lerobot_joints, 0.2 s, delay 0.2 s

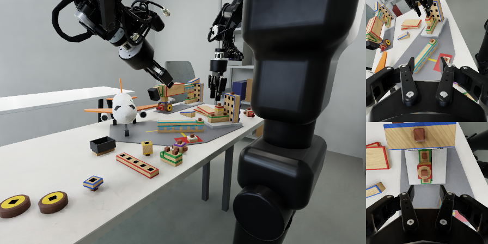R joints 117 -13 -61 93 121 -26 -11, 339 -195 132, 4 2 -100, -82 57 -2, 53. L joints -91 59 34 -97 125 27 -28, 318 142 234, 14 -81 -57, -92 10 -37, 50. Camera -131 587 296, 62 -73 -29, -77 -64 0
{"right_j1.pos": 116.9, "right_j2.pos": -12.9, "right_j3.pos": -60.8, "right_j4.pos": 92.6, "right_j5.pos": 120.6, "right_j6.pos": -25.7, "right_j7.pos": -11.2, "right_grip.pos": 60, "left_j1.pos": -91.2, "left_j2.pos": 58.6, "left_j3.pos": 33.5, "left_j4.pos": -96.9, "left_j5.pos": 124.8, "left_j6.pos": 27.0, "left_j7.pos": -27.6, "left_grip.pos": 57}

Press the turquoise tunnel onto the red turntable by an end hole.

{"right_j1.pos": 112.2, "right_j2.pos": -6.6, "right_j3.pos": -55.3, "right_j4.pos": 91.1, "right_j5.pos": 132.0, "right_j6.pos": -22.4, "right_j7.pos": -0.6, "right_grip.pos": 65, "left_j1.pos": -91.2, "left_j2.pos": 58.6, "left_j3.pos": 33.5, "left_j4.pos": -96.9, "left_j5.pos": 124.8, "left_j6.pos": 27.0, "left_j7.pos": -27.6, "left_grip.pos": 59}
